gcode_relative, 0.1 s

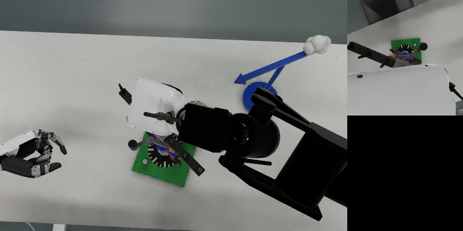R 373 48 320, -13 0 -99, 34 94 -4, 13, tips -42 134 182, -43 171 195, -48 131 147, -67 136 137, -87 143 129. L 315 246 225, -15 -99 5, 93 -16 -32, 23, tips 18 113 196, 17 171 199, 28 130 154, 49 134 148, 71 139 144. Camera 195 9 956, 30 2 -96, 6 -100 0

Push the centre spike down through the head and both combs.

T1 G91 G1 X-0.1 Y-0.2 Z-1.6 A0.0 B0.0 C0.0 S0.0
T2 G91 G1 X0.0 Y0.0 Z0.0 A0.0 B0.0 C0.0 S29.1
